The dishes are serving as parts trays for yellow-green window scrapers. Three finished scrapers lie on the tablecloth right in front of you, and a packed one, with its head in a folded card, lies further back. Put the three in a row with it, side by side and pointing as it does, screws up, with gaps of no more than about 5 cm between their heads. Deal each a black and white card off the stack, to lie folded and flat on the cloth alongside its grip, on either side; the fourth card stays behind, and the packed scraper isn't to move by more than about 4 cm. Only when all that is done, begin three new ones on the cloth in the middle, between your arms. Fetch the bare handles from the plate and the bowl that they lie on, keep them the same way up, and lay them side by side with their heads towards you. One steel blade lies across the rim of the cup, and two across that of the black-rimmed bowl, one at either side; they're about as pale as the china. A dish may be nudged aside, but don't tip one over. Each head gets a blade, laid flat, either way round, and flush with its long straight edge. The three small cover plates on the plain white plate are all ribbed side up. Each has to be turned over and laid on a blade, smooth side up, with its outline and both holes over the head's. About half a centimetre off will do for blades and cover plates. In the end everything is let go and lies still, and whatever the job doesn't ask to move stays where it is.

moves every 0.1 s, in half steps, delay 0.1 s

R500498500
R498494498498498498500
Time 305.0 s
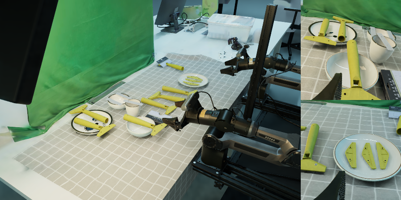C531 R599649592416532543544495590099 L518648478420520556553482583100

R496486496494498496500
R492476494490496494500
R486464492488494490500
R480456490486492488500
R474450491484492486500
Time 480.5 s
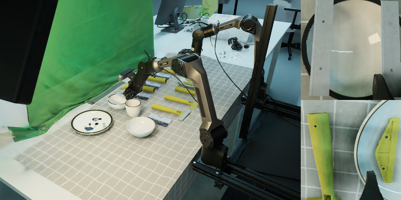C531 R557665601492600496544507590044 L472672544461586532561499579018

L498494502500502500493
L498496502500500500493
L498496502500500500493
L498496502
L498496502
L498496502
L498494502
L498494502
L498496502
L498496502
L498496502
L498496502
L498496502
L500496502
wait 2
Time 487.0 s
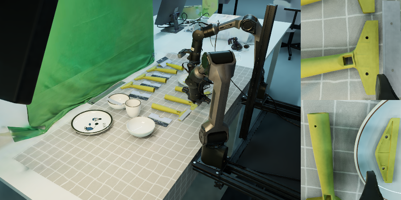C531 R557665601492600496544507590044 L557675536522584550580514442018

hold
hold
hold
hold
hold
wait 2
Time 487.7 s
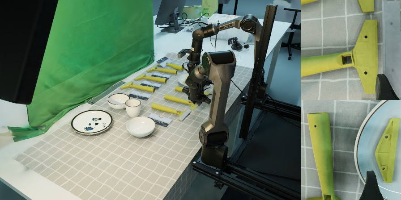C531 R557665601492600496544507590044 L557675535521584551580514442018

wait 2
L488506508498498500490
L478510514
L474514517
L478518514
L486520512498500500490
L490520510
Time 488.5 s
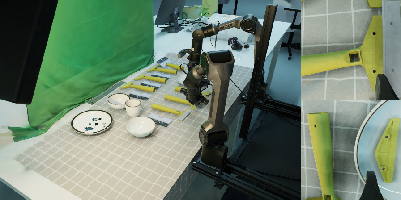C531 R557665601492600496544507590044 L555677537521584550580514442018

L490520510
L490514508
L492514508
L492518504
L494518502
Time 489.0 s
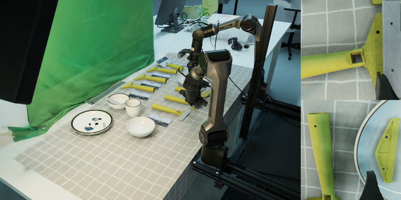C531 R557665601492600496544507590044 L554680538521584550580515442018

L494514500
L496512498
L496512498
L496512496
L496510496
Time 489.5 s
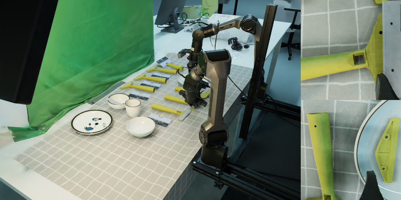C531 R557665601492600496544507590044 L554680538521584551580516442018

L496510496
L496510496
L496510498
L496510498
L496510498
L496510498
L496508498
L498506498
L498504498
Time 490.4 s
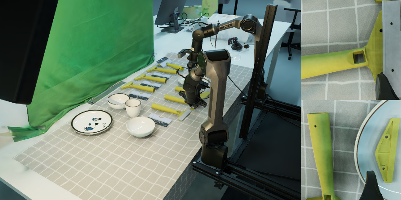C531 R557665601492600496544507590044 L554681538521584550580515442018

L498504498
L498504498
L498504498
L498504498
L498504498
L498504500
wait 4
L500500500498500500514
L500500500500500500510
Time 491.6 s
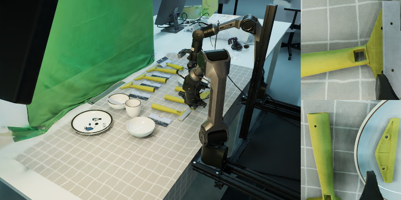C531 R557665601492600496544507590044 L553682538521584550580514442021

L500500502500500500506
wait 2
L500496502
L500496502
L500496504
L500476504
L498456504502498498500
L476436501504482494500
